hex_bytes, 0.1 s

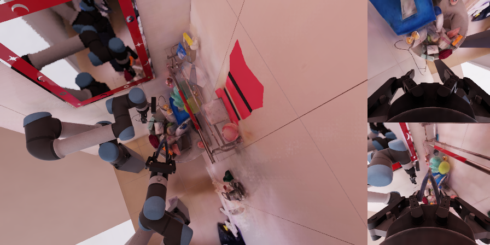R -97 984 118, 2 65 76, 98 14 -14, 56. L -230 1214 402, -2 100 0, 3 0 -100, 85. Camera 1527, 0 96 27, 100 0 0

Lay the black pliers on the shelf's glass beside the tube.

8648097F0800800800D16800800800800800800000
